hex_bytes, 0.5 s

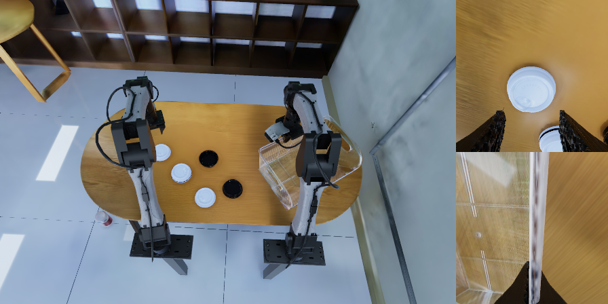R 250 822 580, 3 100 -4, -50 5 86, 3. L -278 852 627, 1 100 -1, 94 0 33, 49. Camera 956, 2 84 54, 100 -2 0

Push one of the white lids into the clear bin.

809802800800800800FFF8008008008008008007D4
